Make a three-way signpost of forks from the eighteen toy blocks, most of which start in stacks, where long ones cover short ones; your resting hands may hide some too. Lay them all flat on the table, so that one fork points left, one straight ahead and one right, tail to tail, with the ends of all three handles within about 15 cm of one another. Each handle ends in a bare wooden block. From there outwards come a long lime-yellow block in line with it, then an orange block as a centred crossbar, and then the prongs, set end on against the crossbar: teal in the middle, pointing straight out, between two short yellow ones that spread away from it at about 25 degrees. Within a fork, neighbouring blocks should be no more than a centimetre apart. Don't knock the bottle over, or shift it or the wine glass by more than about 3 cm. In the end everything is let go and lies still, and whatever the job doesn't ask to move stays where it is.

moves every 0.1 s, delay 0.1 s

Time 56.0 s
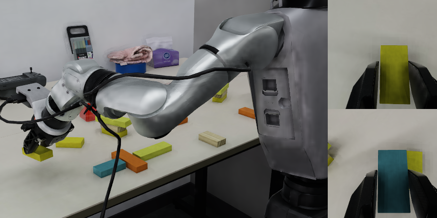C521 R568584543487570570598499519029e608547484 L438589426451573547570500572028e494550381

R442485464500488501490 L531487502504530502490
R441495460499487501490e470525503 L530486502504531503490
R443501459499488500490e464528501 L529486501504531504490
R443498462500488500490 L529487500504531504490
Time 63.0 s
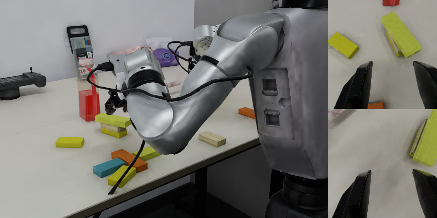C521 R529582532509578562599499487042e566552485 L473581461456561566582497557042e499563393

R539503532495527501500 L496511532497468501500e520519562
R535503529497523501500 L494510526497473503500
R524503519498515500500 L493506515497481504500
R516501513499510500500 L496501512499488504500
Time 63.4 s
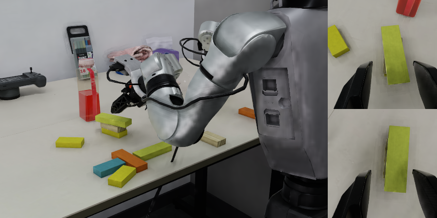C521 R540583540523581554593498462042e565549487 L472585471438562548560498580042e504569411

R508498508500505500500 L498498507500495503500
R505497505501503500500 L500497506
R503497503 L501496505
R502496503 L502495505
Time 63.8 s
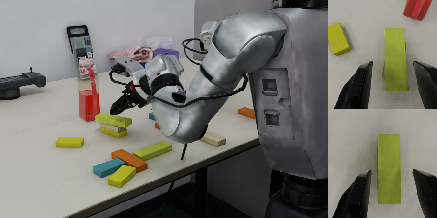C521 R543584542527582551590498457042e564547487 L470586472433562541553500585042e506569415

R501496503 L503495505
R502497503 L503494505
R501498502 L502495505
R500498501 L501496503
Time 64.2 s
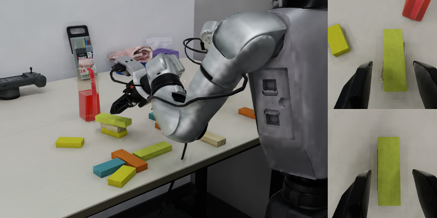C521 R543584543527581552590498456042e565547488 L471585473433561542554500584042e506569415

L501499502
L501499501
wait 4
R500506502 L497502502
R501513504 L494503503
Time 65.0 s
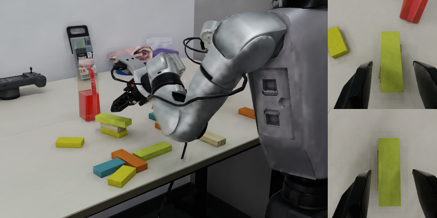C521 R543583543527581552590499456042e564546487 L471584473433560543554500584042e505569416

R502519504 L489509505499498500500
R501522503 L484513506
R500518501 L486518505
R502515500 L490521502
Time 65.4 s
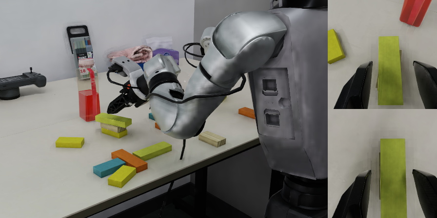C521 R543588545526581552590499456042e563545487 L468587476433561542553500585042e505568417

R501509499 L493517500
R500505498 L496514498
R499502498500499500460 L497509497499498500460
R499502498500499500460 L497506497499498500460
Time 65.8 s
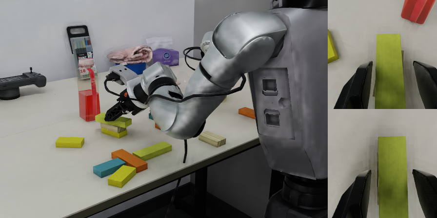C521 R543591545527581553590499456028e562545487 L466592477432561542553500585028e505568417

R499503498499499500472 L498504497499499500473
R501503498499500499472 L499504497499500500473
R501503498499500499472 L500504497499500500473
R500493498 L500494497
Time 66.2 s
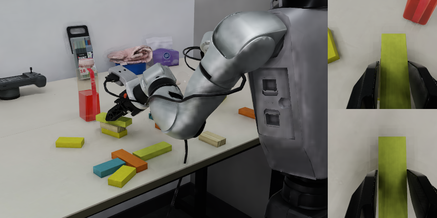C521 R543591545526581553590499456028e563545487 L466592477432560542552500585028e505568417

R500483498 L500484497
R499480498501494500490 L502480498
R499482497501490501490 L503478500501501500490
R499486491503480501490 L510486501501502500490
